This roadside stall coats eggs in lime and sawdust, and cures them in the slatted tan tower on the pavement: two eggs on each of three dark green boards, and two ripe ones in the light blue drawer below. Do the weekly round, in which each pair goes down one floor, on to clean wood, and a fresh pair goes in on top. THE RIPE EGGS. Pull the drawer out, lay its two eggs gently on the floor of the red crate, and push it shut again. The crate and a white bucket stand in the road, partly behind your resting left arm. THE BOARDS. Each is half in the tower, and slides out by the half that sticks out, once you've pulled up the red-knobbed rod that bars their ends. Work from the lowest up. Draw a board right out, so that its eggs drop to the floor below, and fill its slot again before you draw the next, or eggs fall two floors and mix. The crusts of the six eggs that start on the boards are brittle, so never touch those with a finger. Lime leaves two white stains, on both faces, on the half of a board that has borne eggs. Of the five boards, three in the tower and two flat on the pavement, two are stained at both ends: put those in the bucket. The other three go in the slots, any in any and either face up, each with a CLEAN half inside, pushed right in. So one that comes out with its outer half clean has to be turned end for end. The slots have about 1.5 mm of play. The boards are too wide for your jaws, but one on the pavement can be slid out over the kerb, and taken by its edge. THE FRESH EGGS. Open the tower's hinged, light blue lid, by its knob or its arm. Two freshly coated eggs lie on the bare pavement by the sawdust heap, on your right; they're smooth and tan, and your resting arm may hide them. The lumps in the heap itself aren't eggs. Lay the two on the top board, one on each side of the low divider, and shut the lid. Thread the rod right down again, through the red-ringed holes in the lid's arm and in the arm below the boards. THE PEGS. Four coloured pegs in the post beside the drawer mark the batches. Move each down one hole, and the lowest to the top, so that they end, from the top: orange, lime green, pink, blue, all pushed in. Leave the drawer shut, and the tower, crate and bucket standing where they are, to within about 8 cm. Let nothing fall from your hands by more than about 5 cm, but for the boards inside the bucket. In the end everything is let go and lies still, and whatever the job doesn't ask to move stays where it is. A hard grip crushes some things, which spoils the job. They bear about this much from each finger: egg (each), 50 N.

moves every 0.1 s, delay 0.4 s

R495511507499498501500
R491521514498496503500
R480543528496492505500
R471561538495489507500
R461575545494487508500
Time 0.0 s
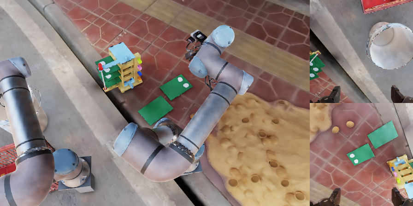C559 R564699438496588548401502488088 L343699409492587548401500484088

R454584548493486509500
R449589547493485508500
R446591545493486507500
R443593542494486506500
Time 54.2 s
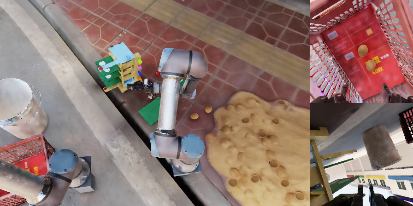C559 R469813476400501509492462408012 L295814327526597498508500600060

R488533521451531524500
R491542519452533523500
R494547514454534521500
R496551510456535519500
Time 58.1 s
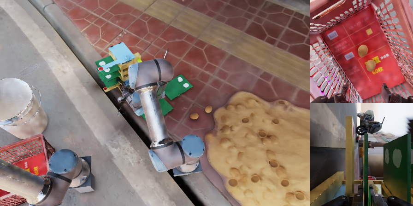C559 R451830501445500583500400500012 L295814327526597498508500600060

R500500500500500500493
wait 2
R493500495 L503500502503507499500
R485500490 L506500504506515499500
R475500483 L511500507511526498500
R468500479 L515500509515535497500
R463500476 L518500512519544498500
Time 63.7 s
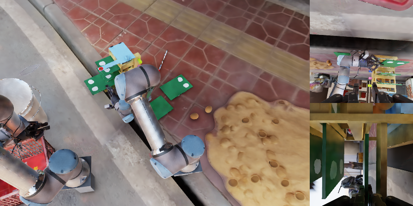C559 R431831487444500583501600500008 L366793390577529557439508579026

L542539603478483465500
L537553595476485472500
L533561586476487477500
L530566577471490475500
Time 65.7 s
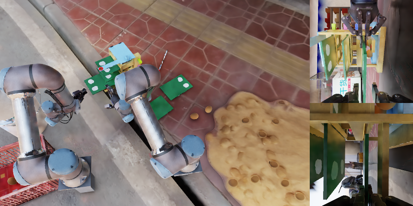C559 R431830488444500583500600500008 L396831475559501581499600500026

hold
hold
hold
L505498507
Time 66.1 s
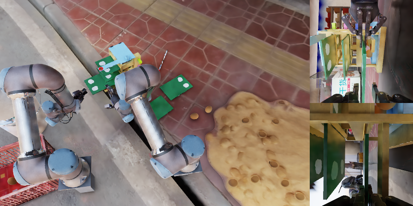C559 R431830488444500583500600500008 L396831476559500581500600499026

L510498515
L516498523
L520497530
L521498529
L520498527
L514499520
L509500513
L505500507
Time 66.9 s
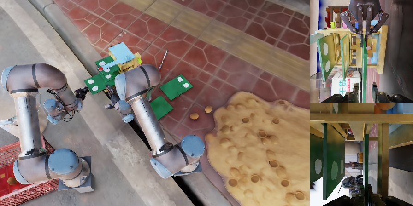C559 R431830488444500583501600500008 L399831480559500581500600499026

L502500504
L501500502501500500475
L500500501501500500475
L500500500501500500475
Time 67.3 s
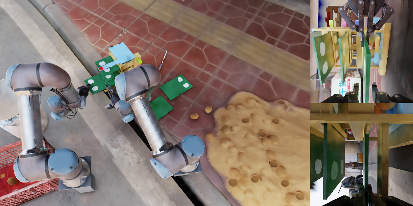C559 R431830488444500583501600500008 L403830485559500581500600499026

hold
L500500499500500500489
L500500499500500500493
L500500499500500500493
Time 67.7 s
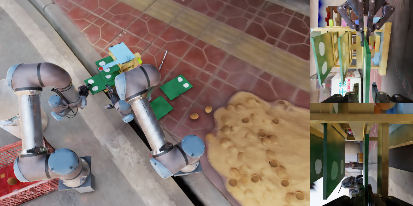C559 R431830488444500583501600500008 L403830486559500581500600500019

R500500500500500500514 L500500499500500500493
R500500500500500500505
R505500492500500500505
R510500485500500500505
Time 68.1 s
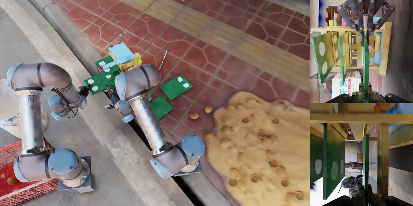C559 R431830488444500583501600500008 L403830486559500581500600500007

R519500471
R527499461
R526498462
R524498465
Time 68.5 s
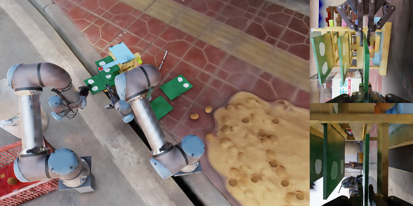C559 R432831487444500583501600500014 L403830486559500581500600500007

R517498475
R511498485
R506498492
R503498496
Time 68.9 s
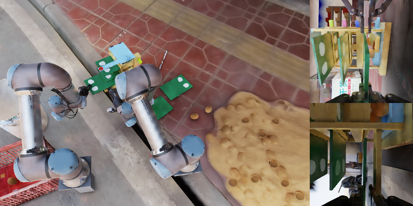C559 R437831479444501583501600500012 L403830486559500581500600500007

R501498498
R500498499
R500498500
hold
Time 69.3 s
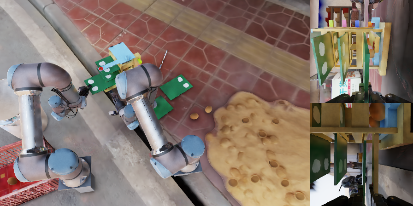C559 R440831474444501583501600500012 L403831486559500581500600500007

hold
hold
hold
hold
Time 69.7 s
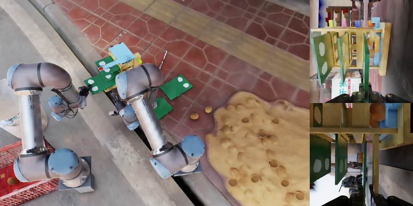C559 R440831474444500583501600500012 L403831486559500581500600500007

L503501503
L507501506500500499493
L512501510
L516502512
L517503512
L516503511
L512503507
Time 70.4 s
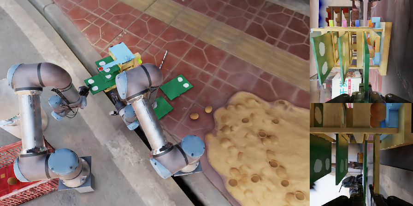C559 R440830474444500583500600500012 L404830487559500581500600500007

L508502504
L505502502
L503502501
L502502500
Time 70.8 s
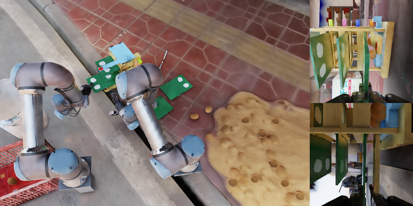C559 R440830474444500583500600500012 L407830490559499581501600501007

L501502500
L501502499
L500502499
hold
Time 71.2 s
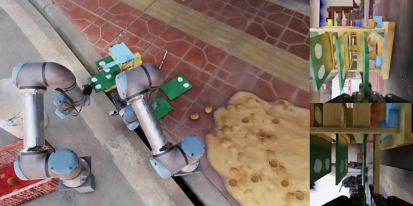C559 R440830474444500583500600500012 L409830490559499581501600501007

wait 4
L505500504
L511500507
L522500515
L531499522
L537499526
L541499529
L538499527
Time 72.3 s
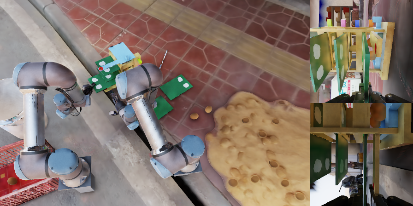C559 R440830474444500583501600500012 L410831491559499581501600500007

L535499524
L528499519
L522499515
L515499510
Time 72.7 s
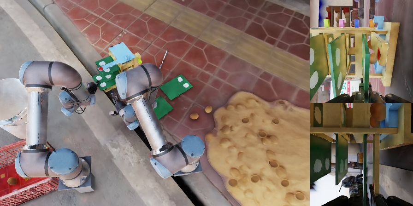C559 R440830474444500583501600500012 L418831496559499581501600500007

L509499507
L505499504
L503499503
L501499502
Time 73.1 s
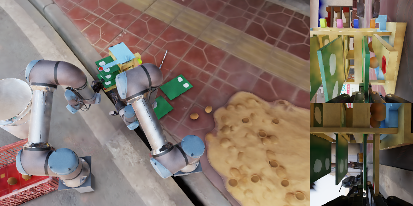C559 R440830474444500583501600500012 L425831501559499581501600500007

hold
hold
hold
hold
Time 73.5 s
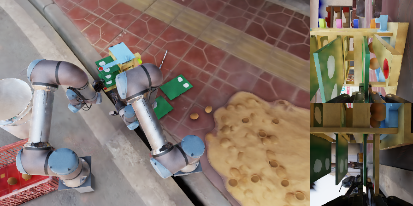C559 R440830474444500583501600500012 L427831502559499581501600500007

hold
L500500500500500500521
L500500500500500500521
L493500489500500500521
L485500479500500500521
L475501464500500500510
L467500453
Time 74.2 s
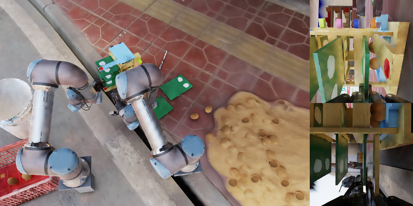C559 R440830474444500583501600500012 L427831502559499581501600500007

L469493457
L474488464
L481467474
L487449481500500501500
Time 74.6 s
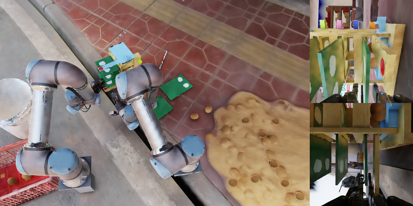C559 R440830474444500583501600500012 L424831498559499581501600500028

L491445486
L494448489
L496463492
L498476494
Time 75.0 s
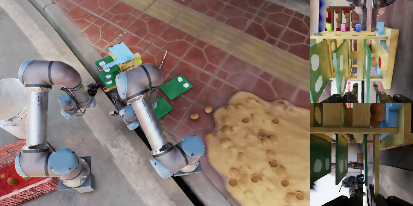C559 R440830474444500583501600500012 L417828489559499581501600500028

L499487496
L499493497
L500496498
L500498499
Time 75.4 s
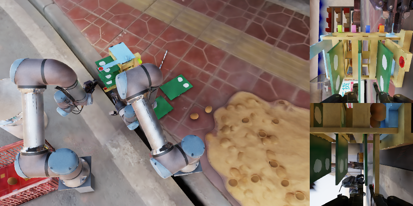C559 R440830474444500583501600500012 L416816487559500581500600500028

hold
hold
hold
hold
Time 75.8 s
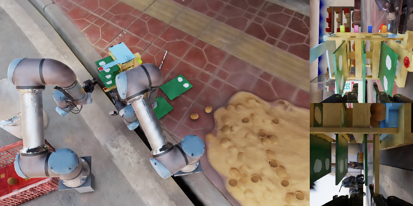C559 R440830474444500583501600500012 L415814486559500581500600500028

L504501506
L509501512
L518500525
L526501537
L529502541
L530502543
L526502537
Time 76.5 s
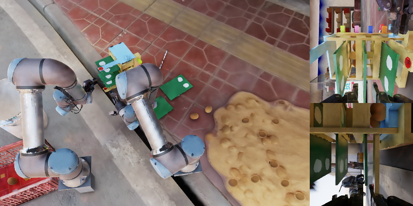C559 R440830474444500583501600500012 L416814487559500581500600500028

L522502530
L515501521
L509501513
L505501507
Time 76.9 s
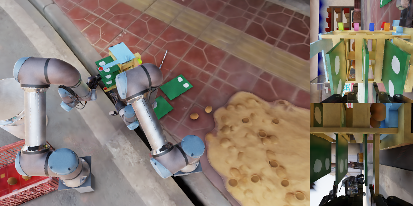C559 R440830474444500583501600500012 L422813496559500581500600500028

L503502504
L502502502500499500472
L501502501500499500472
L500501500500500500472
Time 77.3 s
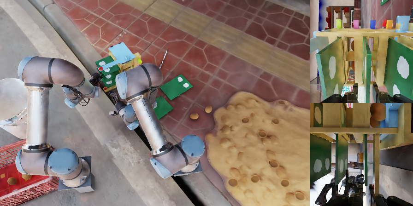C559 R440830474444500583501600500012 L427813502559500581500600500028

hold
L500500499500500500487
L500500499500500500493
L499500499500500500493
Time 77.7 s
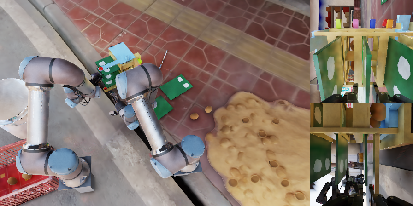C559 R440830474444500583501600500012 L427814502559500581500600500021

R504497499504494499500 L492500494500500500493
R509494498508489498500 L485500489
R515480494517479496500 L476500483
R519469490525471493500 L469499479
R522457485533466490500 L464498476
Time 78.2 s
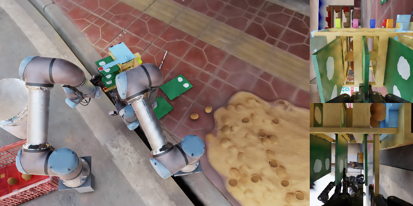C559 R440830474444500583501600500012 L427814502559500581500600500007

R523450480538464487500 L462498475
R525451475542464484500 L461498474
R526453472545465482500 L460498473
R528464470545467480500 L460497473
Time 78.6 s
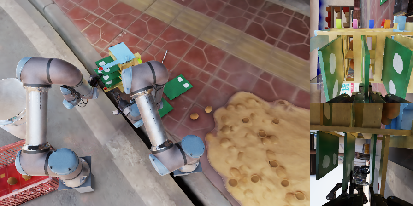C559 R443826474432493573502599512012 L422814499559500581500600500007

R530474470544469478500 L459497473
R534487471543471476540 L460489473497500504493
R537496473542473474540 L460480473494500508493
R543508477542474471540 L459463472488500517493
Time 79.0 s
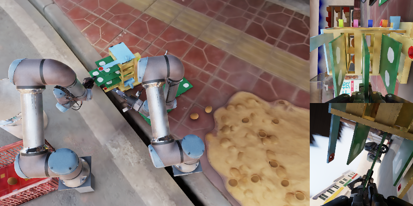C559 R448814468413482545505589545012 L413814493559500581500600500007

R535509484532480477540 L467463477488500517493
R538516486532480476540 L466450476484500523493
R529513491523486482540 L474457481487500520493
R538521493526484478534 L469447478483500525493
